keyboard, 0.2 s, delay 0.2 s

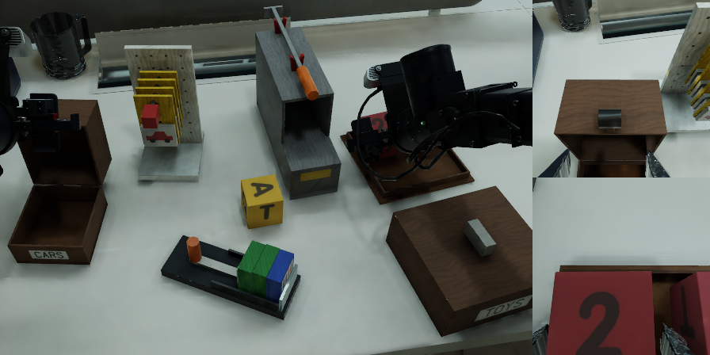R 176 562 604, -20 74 64, 96 1 29, 64. L -276 419 484, 3 58 82, 100 -1 -4, 45. Camera 602, 0 73 68, 100 0 0

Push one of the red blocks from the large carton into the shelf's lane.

R> r8 x27 L> x1
